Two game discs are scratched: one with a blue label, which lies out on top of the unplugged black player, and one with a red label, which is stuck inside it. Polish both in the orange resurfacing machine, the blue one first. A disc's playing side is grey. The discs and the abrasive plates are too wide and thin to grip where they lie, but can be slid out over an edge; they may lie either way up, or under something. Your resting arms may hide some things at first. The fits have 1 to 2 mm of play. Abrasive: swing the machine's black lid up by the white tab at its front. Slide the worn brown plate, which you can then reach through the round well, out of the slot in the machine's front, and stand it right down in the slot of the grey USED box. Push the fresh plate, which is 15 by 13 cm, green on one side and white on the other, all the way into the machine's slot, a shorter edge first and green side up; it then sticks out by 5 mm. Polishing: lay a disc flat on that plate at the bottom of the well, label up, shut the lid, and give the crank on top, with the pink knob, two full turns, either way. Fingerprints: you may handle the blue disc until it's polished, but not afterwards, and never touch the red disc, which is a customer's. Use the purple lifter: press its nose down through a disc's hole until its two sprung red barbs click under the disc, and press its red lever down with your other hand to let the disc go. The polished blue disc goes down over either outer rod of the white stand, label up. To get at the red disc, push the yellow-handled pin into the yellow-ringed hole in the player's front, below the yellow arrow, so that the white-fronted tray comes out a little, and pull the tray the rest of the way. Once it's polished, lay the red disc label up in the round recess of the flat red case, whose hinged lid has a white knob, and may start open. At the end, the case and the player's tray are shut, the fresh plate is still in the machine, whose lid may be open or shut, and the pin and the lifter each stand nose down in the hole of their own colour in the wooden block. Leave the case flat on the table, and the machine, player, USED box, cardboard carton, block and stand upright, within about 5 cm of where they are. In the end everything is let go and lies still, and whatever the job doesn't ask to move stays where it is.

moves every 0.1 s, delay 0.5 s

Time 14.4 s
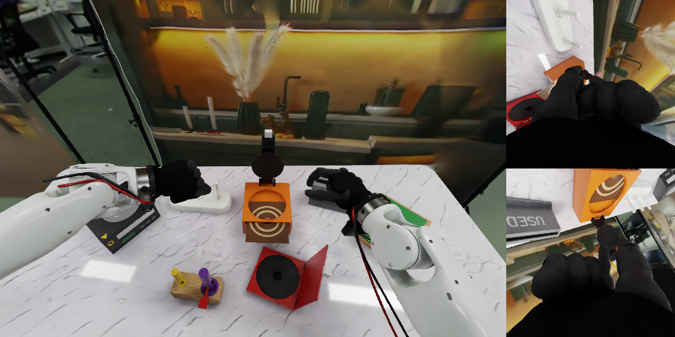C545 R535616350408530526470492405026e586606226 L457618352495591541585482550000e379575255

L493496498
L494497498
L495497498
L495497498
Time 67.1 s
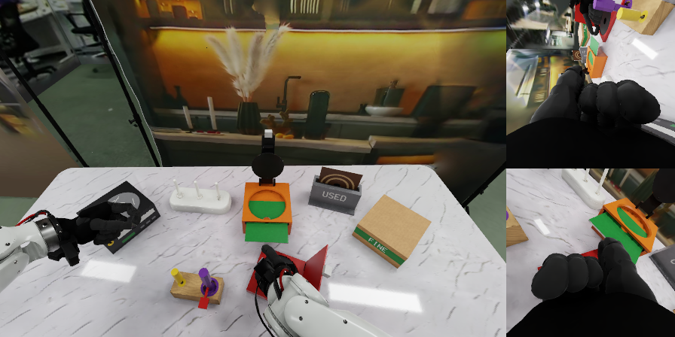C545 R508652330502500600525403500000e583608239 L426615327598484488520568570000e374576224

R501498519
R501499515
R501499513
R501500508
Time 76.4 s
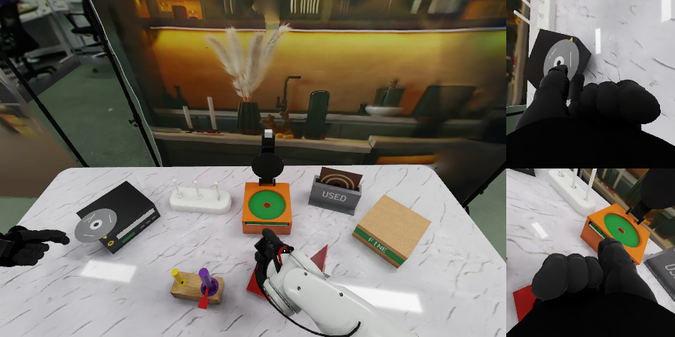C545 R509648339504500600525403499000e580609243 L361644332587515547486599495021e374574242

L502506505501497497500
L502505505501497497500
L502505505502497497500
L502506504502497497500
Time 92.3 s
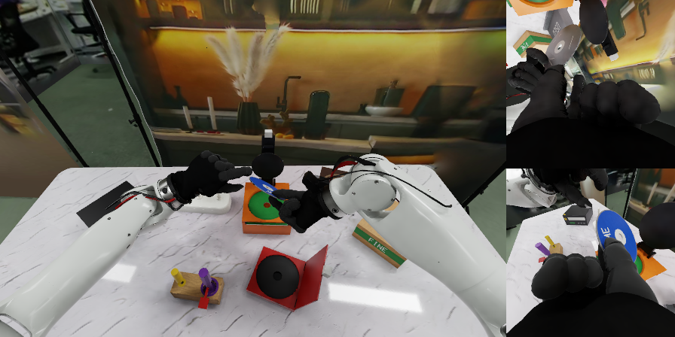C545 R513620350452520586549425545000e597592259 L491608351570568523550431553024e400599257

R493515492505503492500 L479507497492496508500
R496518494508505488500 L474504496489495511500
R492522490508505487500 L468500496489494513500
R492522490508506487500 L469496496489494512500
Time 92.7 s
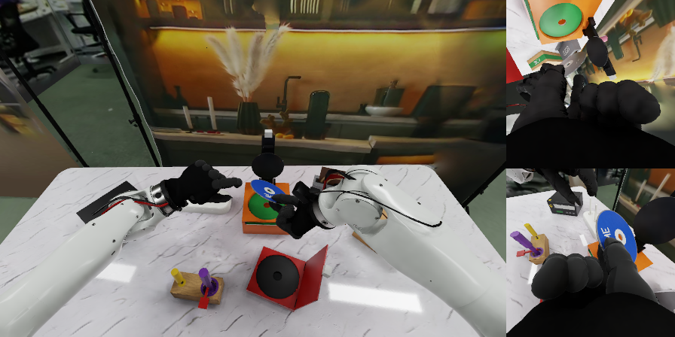C545 R513626349463517591539413532000e596594257 L481619350558580516554447565024e394596253

R492523490508506487500 L469489496488494512500e486485497
R492522490507505488500 L471485497489494512500
R494516492503503492500 L482486500495497507500
R496513494502502494500 L486488500496498505500
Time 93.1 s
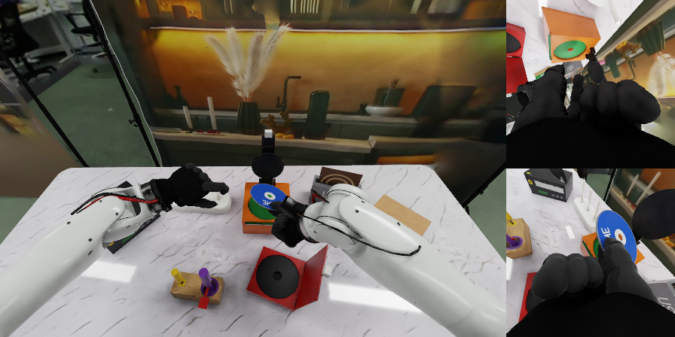C545 R512632348472511596526405518000e593597255 L470622348545589507555467576024e388592250

R498511497504503494500 L486489499494497506500
R497513496503502495500 L486487501496497506500
R497512496501502495500e496501504 L489488501497498505500
R499509497501502496500e497500504 L490491500498498504500
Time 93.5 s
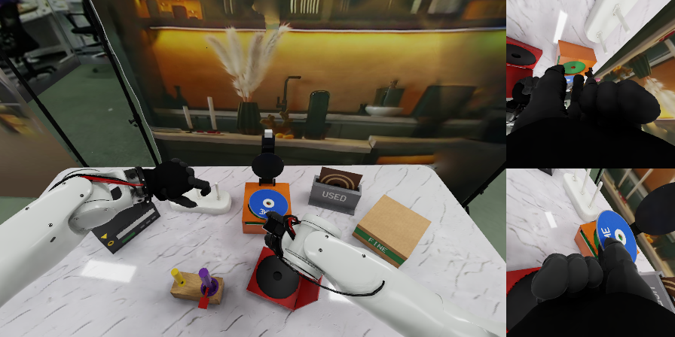C545 R510639345481504598511401506000e588601255 L460618346531595495552487584024e383586249

R498503499 L495494501
R499505499 L498497501
R500507500501500499500
R500509499
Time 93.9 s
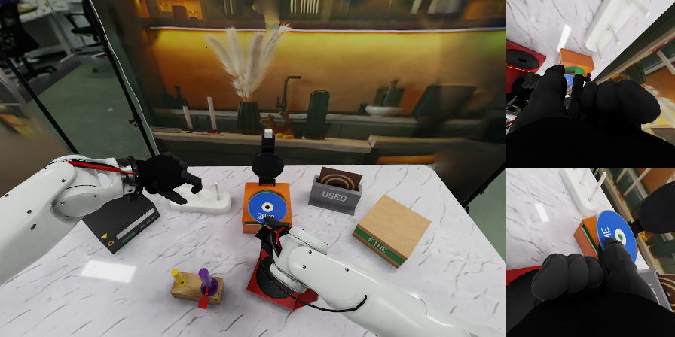C545 R510643345486501599503400501000e585603255 L454615345524596488550499587024e381582251

R500510498
R500509498500500498500
R500506499
R499504498
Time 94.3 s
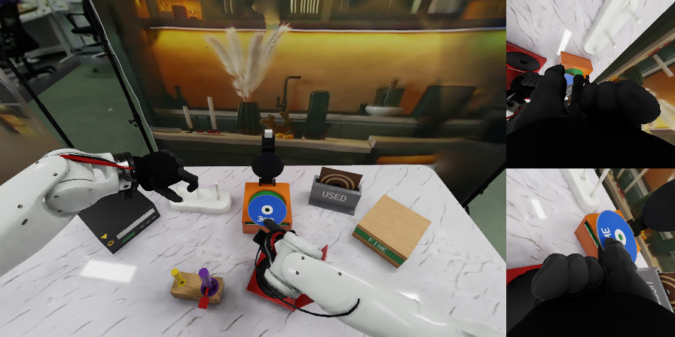C545 R509644345486499599501400499000e584603255 L453614345523597488549500587024e380581251

R500502499
hold
hold
hold
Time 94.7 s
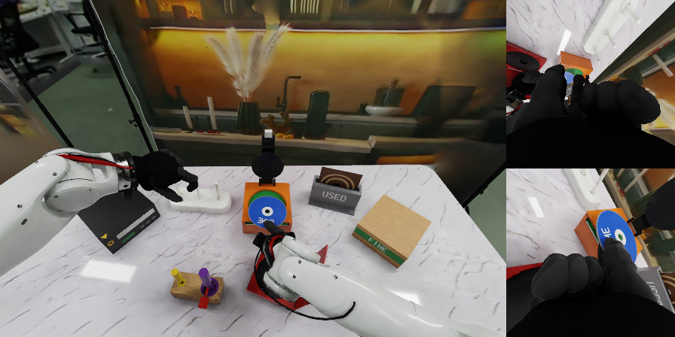C545 R509647345486498599500400498000e583604255 L453614345523597488549500587024e380581251

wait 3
R500504500
R500508500
R500510500
R500511499
R500506499
R500503499
R500500499500500501522
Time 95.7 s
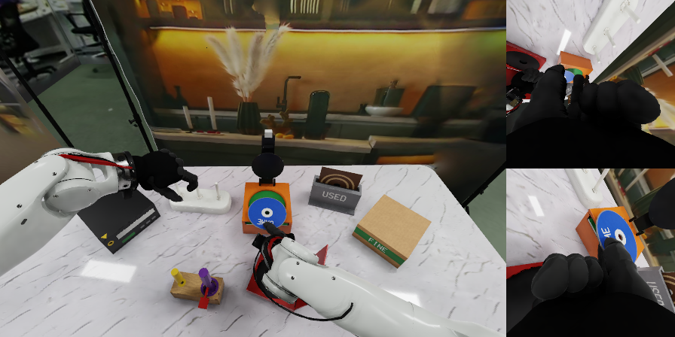C545 R509649345486498599499400498000e583604255 L453614346523597488549500587024e380581251

R500500497500500501522
R500500490500500500513
R499500485
R499501484
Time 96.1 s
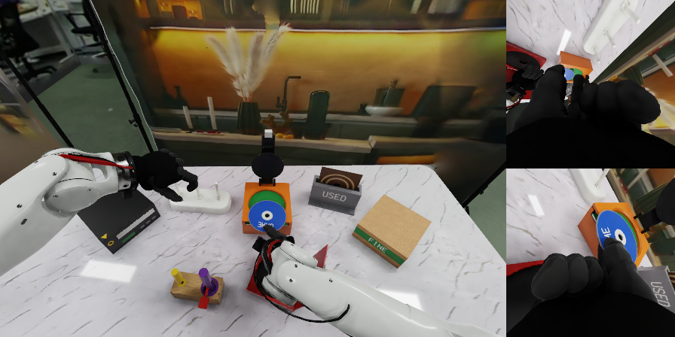C545 R509652344486499599499400498000e583605255 L453614346523597488549500587024e380581251

R499501490
R500500492
R500500492
R500501491
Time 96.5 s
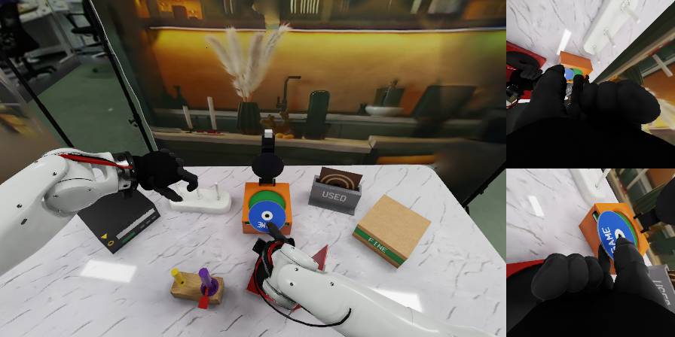C545 R509651341487498599499400498019e583605253 L453614346523597488549500587024e380581251

R500501491
R500500492
R500500492
R500500494
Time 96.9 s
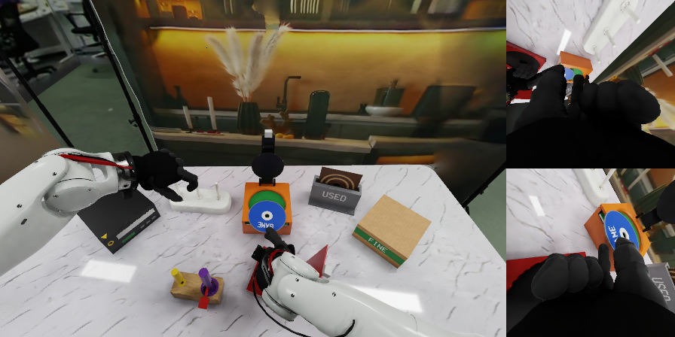C545 R509651338487498599499400498019e584605251 L453614346523597488549500587024e380581251

R500501497
hold
hold
hold
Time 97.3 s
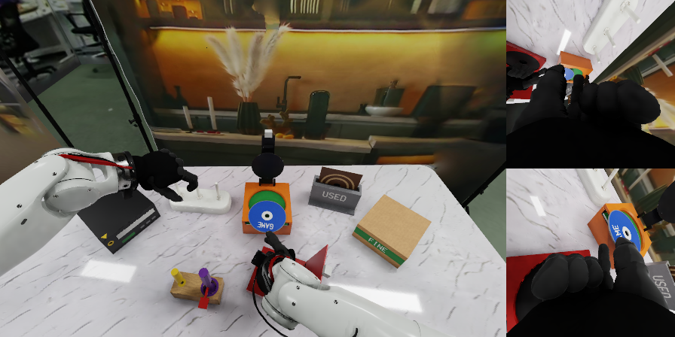C545 R509651335487498599499400498019e585605250 L453614346523597488549500587024e380581251

R497486500501497499500
R493471501503495497500
R490462504505493497500
R492475503503495498500
R494475503503496497500
R492468503503494496500
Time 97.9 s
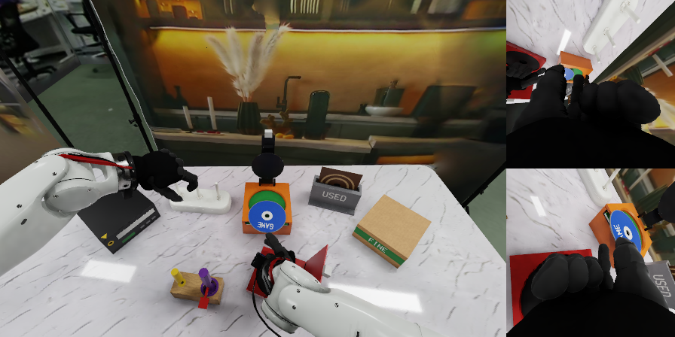C545 R508650334485499599498400499019e585604250 L453614346523597488549500587024e380581251

R489462505505493497500
R492462506506491496500
R494461506506489494500
R498475504504493496500e504495504
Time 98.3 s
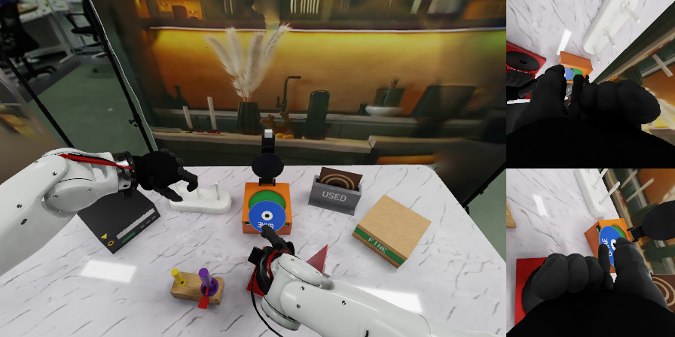C545 R505639334478496597494400494019e587602253 L453614346523597488549500587024e380581251

R502481505506492496500e509493500
R504485504506489494500
R510488506507487492500
R513492507508486491500
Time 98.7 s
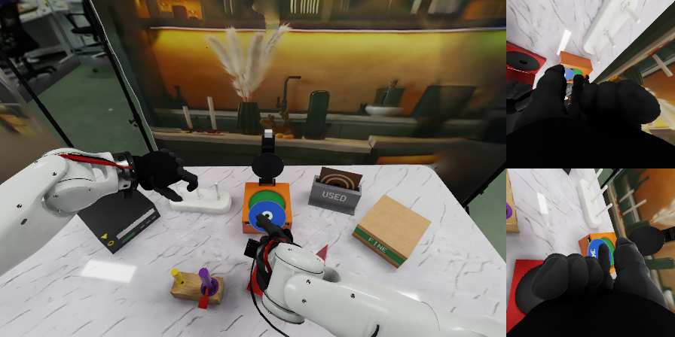C545 R502625335464492593488402487019e589600257 L453614346523597488549500587024e380581251

R517497507509486490500
R516498506508485491500
R517500506507486491500
R518500507508486490500
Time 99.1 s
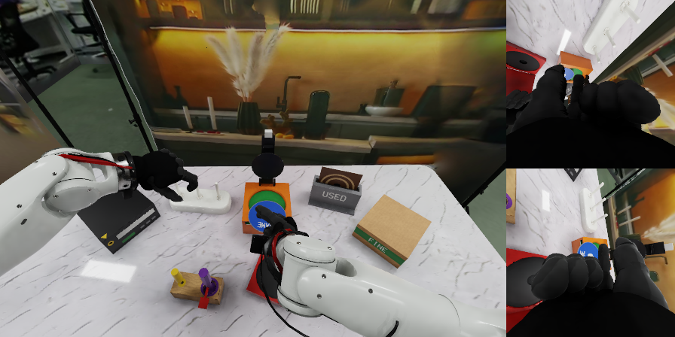C545 R503619337449488585483404476019e595594258 L453614346523597488549500587024e380581251

R515500506507488491500 L513508500502502503494
R514500506506490493500 L526516501504504506494
R511500505505491494500 L535519498504505505500
R513501505505491493500 L534518499504505505494
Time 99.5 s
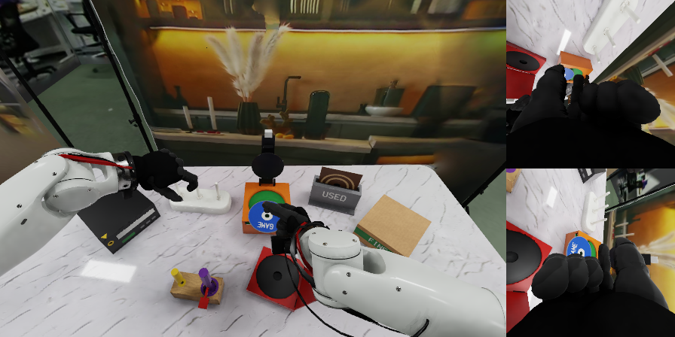C545 R508618339430486570479411461019e604584256 L453614346523597488549500587024e381582251

R512500505505490494500 L534519499505505506494
R512500506505491494500 L533518499505505506500
R512499506505491493500 L534519498504505506500
R512499505505491494500 L533519499504504506500
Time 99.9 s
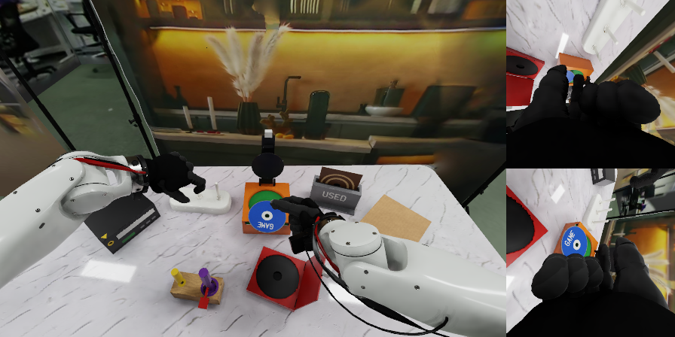C545 R513618340418488556477417449019e610576254 L460619346515599492552499585021e384585254

R512499506505491494500 L533520499504504506500
R512500506505491493500 L533520499504505506488
R513499506506491493500 L534520499504505506488
R512499506505491494500 L530518499504504506500
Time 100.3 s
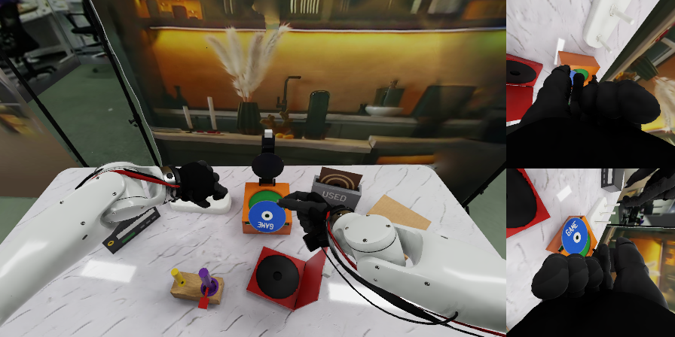C545 R517618342410492542479424439019e613571253 L473626347505600499557498582014e392591259

R512499506505491494500 L530519498504504506500
R513498507506490494500 L531520499505505506500
R512499506505491495500 L527517498503504505500
R513499507506490493500 L527517499503504505500
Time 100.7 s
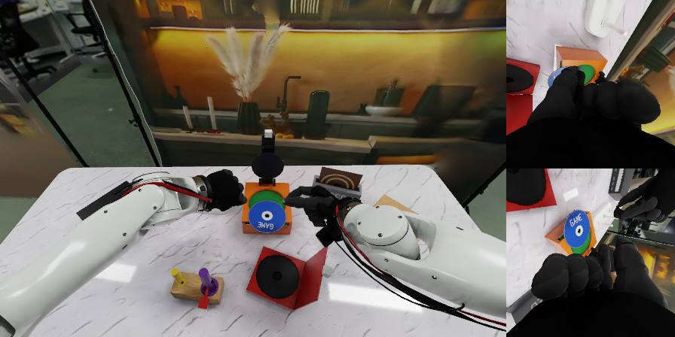C545 R521618343404498528481431430019e614567253 L485634347495600506562498578000e400595263

R514499506507488492500 L529519501505504506500
R511498506504493495500 L521514498502503504500
R512499507505492494500 L511513497
R513499506507487492500 L505515500501501501500
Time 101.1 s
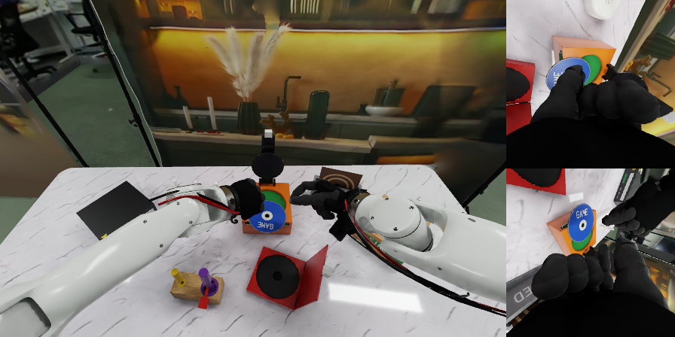C545 R525619345401504513487437423019e615564253 L496641347488598513567499575000e408598267

R516498509508487492500 L505515499
R515498509508487492500 L503512498
R519497508507486491500 L501509499
R523495509508486491500 L501508499
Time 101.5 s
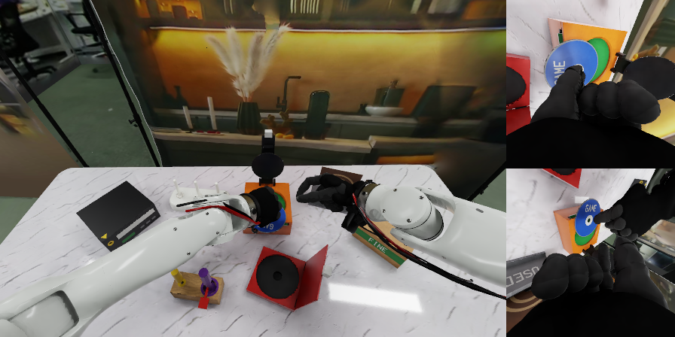C545 R529619345401513498494445417019e615563254 L504646348482597518569499572000e415600270

R530492510508488492490 L502506504
R534490509507488493490 L501505509
R528491508505492495500 L499505508
R528490509505494495490 L498505508
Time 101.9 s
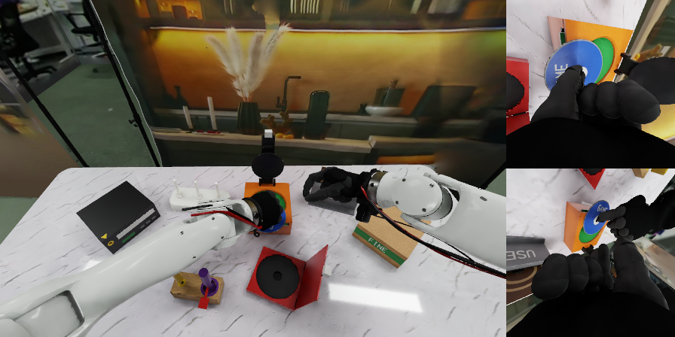C545 R536619347406527479507454411019e615562256 L505651348482597519570499572000e416600270

R531490506506491494490 L499505510
R534489508506492494500 L498505510
R519492507503496497500 L498506510
R505495505 L498507511
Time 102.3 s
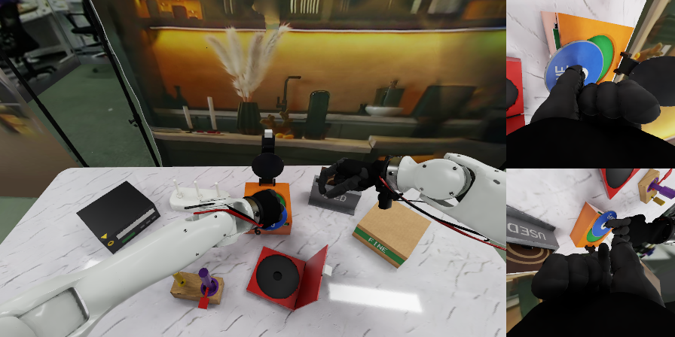C545 R548617350414539467518462409012e614560259 L506651351483597519570498571000e418600271

R499497502 L498508511
R500498501 L497509510
R500498501 L497510509
R500498501 L498509508
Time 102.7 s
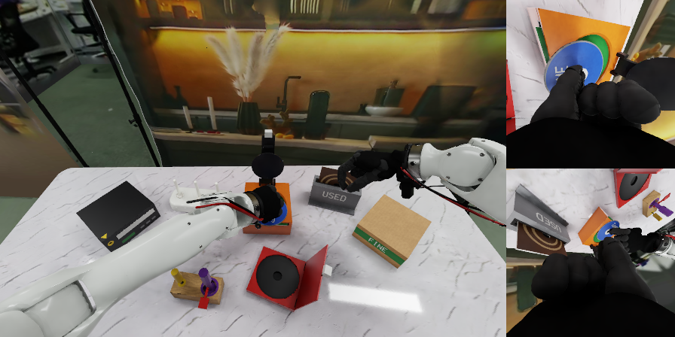C545 R559614351421547460525465410000e614559260 L506651355484597519570498571000e420599273

L499507503
L500506499
L501494499
L501486499
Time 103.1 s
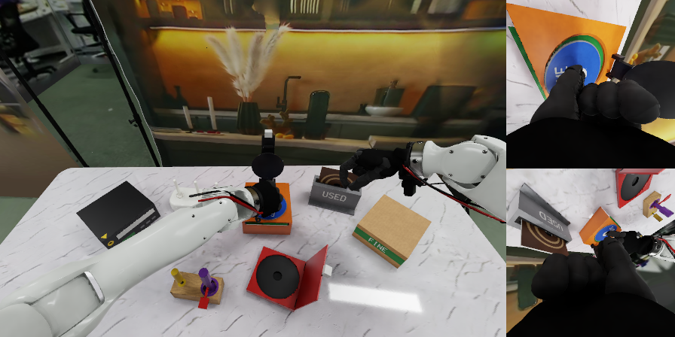C545 R558614351421547460526465410000e614559260 L506652360483597519570498572000e422598276

L501483500
L500489500
L500492500
L500492500
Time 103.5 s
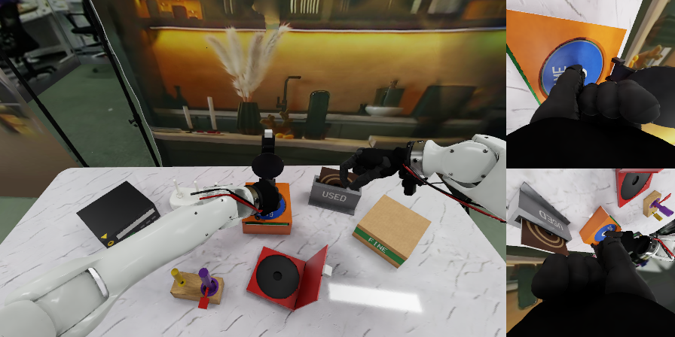C545 R558614351421547460525466410000e614559260 L505653361482597518570500572000e423597277

L500491500
L500492500
L501492500
L501492500
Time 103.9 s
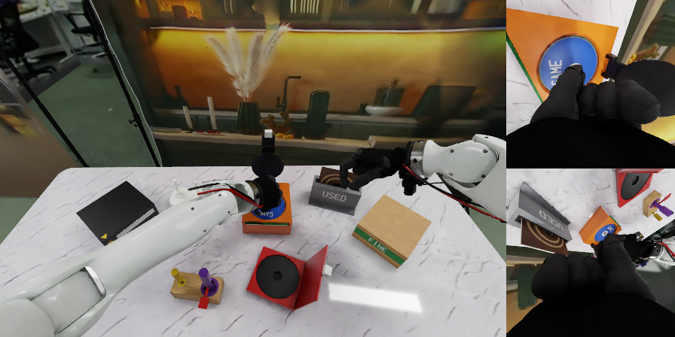C545 R558614351421547460526466410000e614559260 L505648361482597518570499572000e422596277

L500493500
L500496500
hold
hold
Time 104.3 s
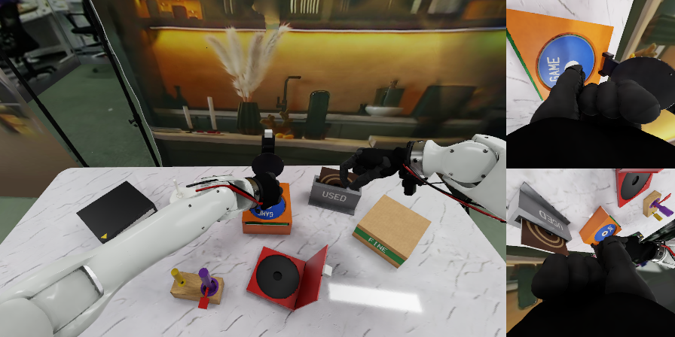C545 R558614351421547460526466410000e614559260 L505645361482597518570499572000e421596277

hold
L493479507497497493500
L485458515494494486500
L478447524494492484500
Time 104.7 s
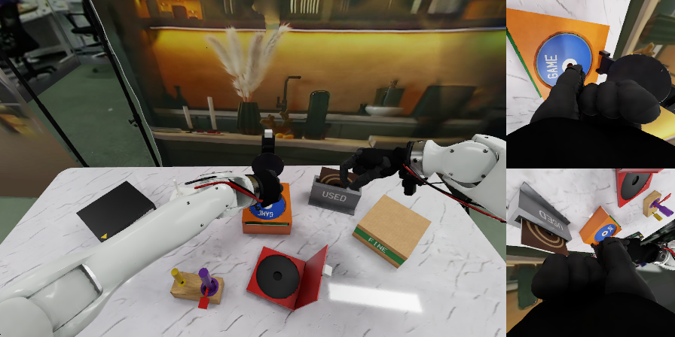C545 R558614351421547460526466410000e614559260 L505643361482597518570499572000e421595278

L479447524494492484500
L482452523495492484500
L484457522495492484500
L486466521494492483500
L488473522493492483500
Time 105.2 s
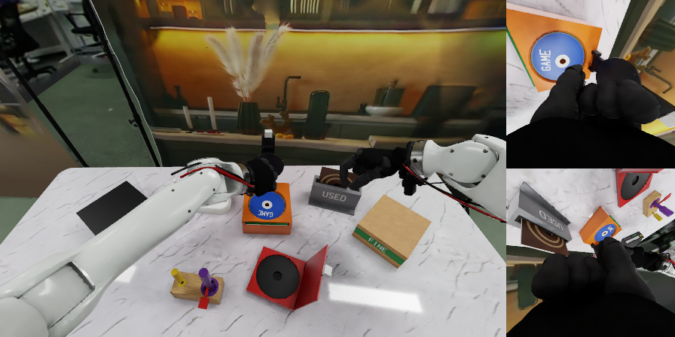C545 R558614351421547460526466410000e614559260 L501630365497600509564494576000e418594278

L492482522493492484500
L497487521493492484500
L500495520493492483500
L502499521493492483500
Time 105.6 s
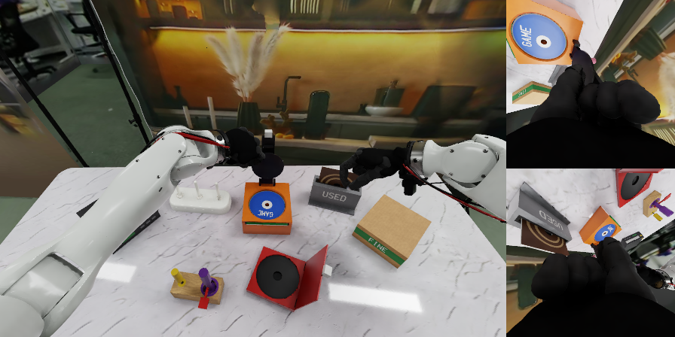C545 R558614351421547460526466410000e614559260 L495612373521598502554487583000e416592280

L503502520493493483500
L504502520493493483500
L506501520492492483500
L508500520492492483500
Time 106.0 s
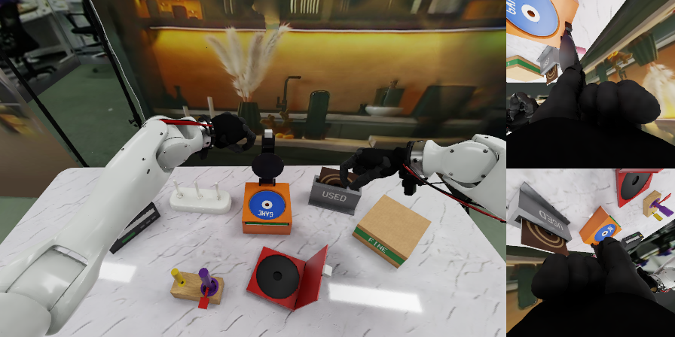C545 R558614351421547460526466410000e614559260 L493606382544590496540484590000e419591281

L512498519493493483500
L515498519493493483500
L519497519492492483500
L521496520492492483500
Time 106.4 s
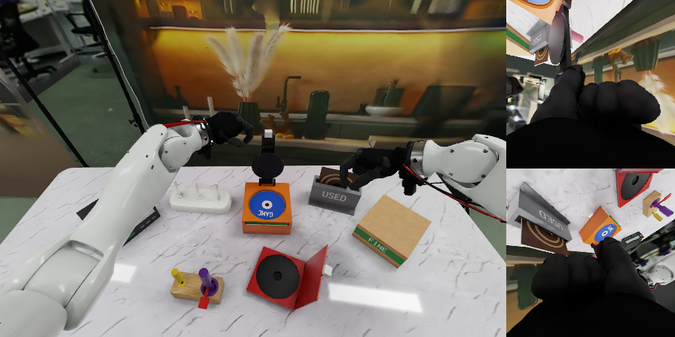C545 R558614351421547460526466410000e614559260 L495606390566575494526485595000e426591283

L524494519493493483500
L524495519493493484500
L521495509493494486500
L517495498494495489500
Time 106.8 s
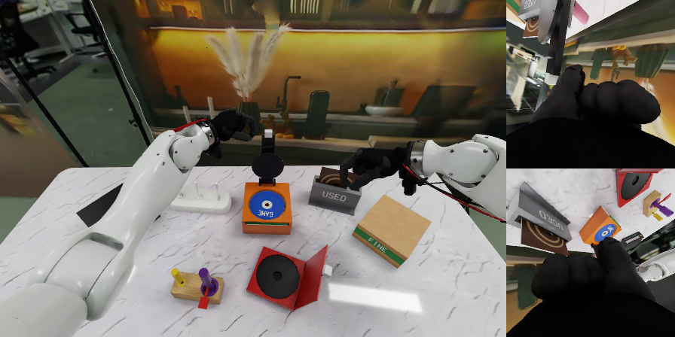C545 R558614351421547460526466410000e614559260 L501605398583556495512490599000e435589286

L509496481497498501500
L504497467499500511500
L500495475502500509500
L502497473502501510500
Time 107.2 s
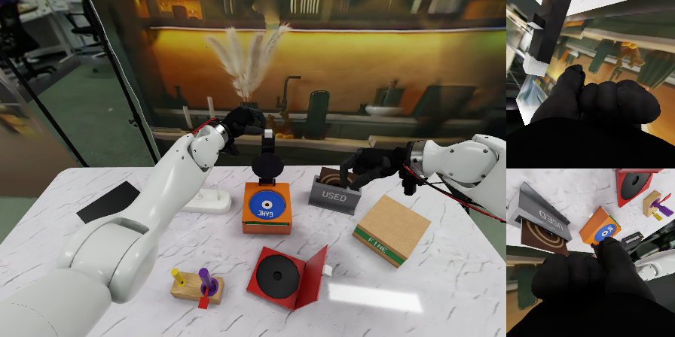C545 R558614351421547460526466410000e614559260 L510602405594535500501498600000e443587288

L501499467500501516500
L502498474500501511500
L503500474501501511500
L501506467500501515500
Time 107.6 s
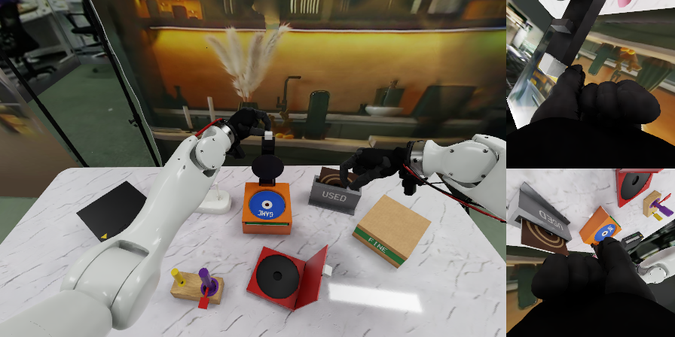C545 R558614351421547460526466410000e614559260 L511600397591541502498500600000e442595281

L503503471501501512500
L503505471501501512500
L502510466500501515500
L503508473500501511500
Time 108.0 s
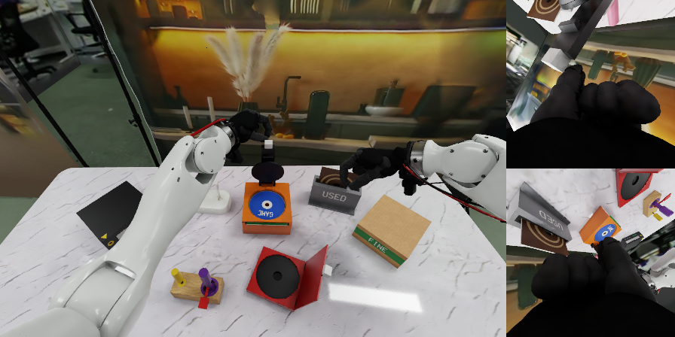C545 R558614351421547460526466410000e614559260 L511600386582558501498501600000e437600276

L503510474500501512500
L500516470500501516500
L502513474500501511500
L502515476500501511500
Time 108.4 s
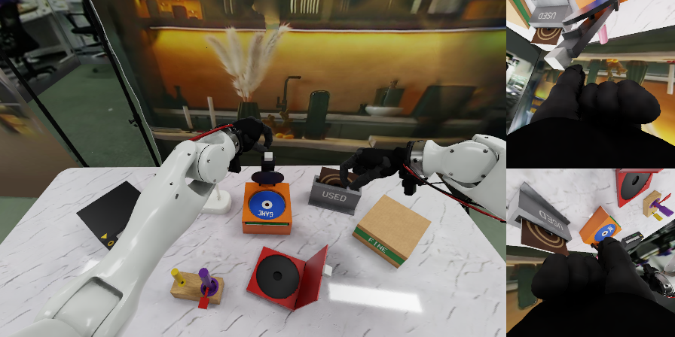C545 R558614351421547460526466410000e614559260 L510603374568573501498500600000e432602272

L499520473500500516500
L501517477500501512500
L503518478500502512500
L499525477500500516500
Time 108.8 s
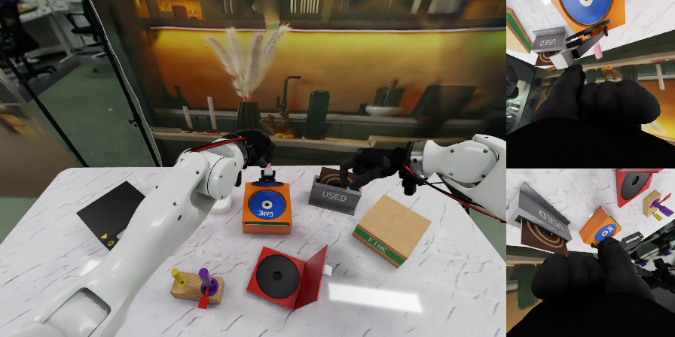C545 R558614351421547460526466410000e614559260 L511607364554584501498500600000e429603270

L502520481500501512500
L502520482500501512500
L499526482500500515500
L502522484499501511500
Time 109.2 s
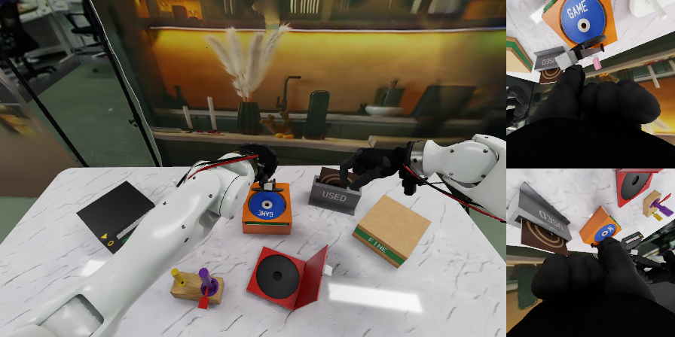C545 R558614351421547460526466410000e614559260 L509614355537593501498500600000e427603270

L502523486499501512500
L500528486500500516500
L502524488499501512500
L502524490499501511500
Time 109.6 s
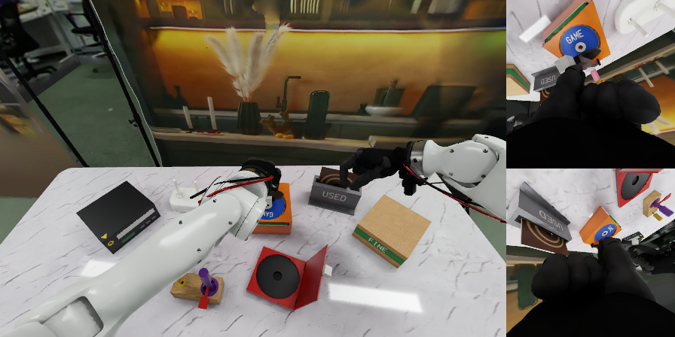C545 R558614351421547460526466410000e614559260 L509623348517599501498499600000e427603270

L499527491501500515500
L501527490500500514500
L502522493499501510500
L501517497500501509500
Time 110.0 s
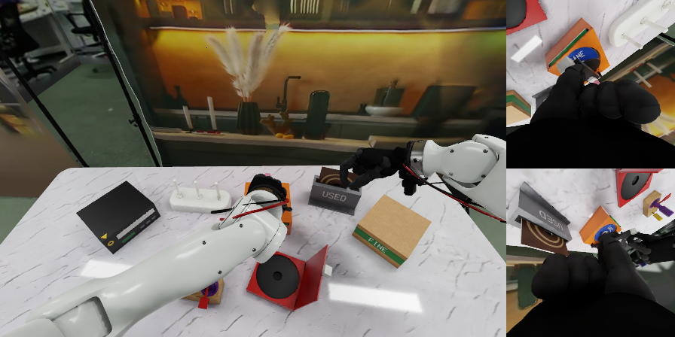C545 R558614351421547460526466410000e614559260 L509633342499600500499500600000e430603270

L500515497500500509500
L501509497500500505500
L501503499
L500486500
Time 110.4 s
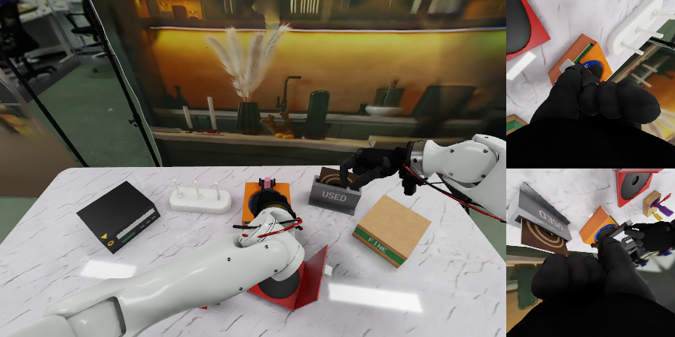C545 R558614351421547460526466410000e614559260 L508642339482598500499500600000e435603271

L500471500
L502476502
L502491501
hold
